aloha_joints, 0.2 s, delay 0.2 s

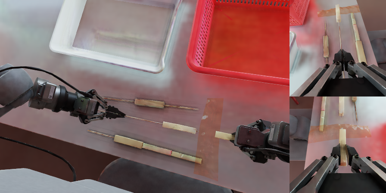R joints -87 24 24 118 5 -13 -61, 231 -195 74, -1 52 -85, 100 3 0, 15. L joints 82 -31 -11 -116 -9 7 52, 222 108 67, 2 -71 -71, -100 -2 0, 2. Camera 184 -164 845, 13 27 -95, 24 -94 -24
[1.424, -0.536, -0.188, -2.021, -0.150, 0.125, 0.911, 0.02, -1.518, 0.415, 0.418, 2.056, 0.081, -0.223, -1.065, 0.15]

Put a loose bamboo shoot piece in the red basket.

[1.327, -0.477, -0.275, -1.924, -0.268, 0.085, 1.052, 0.00, -1.246, 0.423, 0.366, 2.033, 0.131, -0.330, -1.232, 0.05]
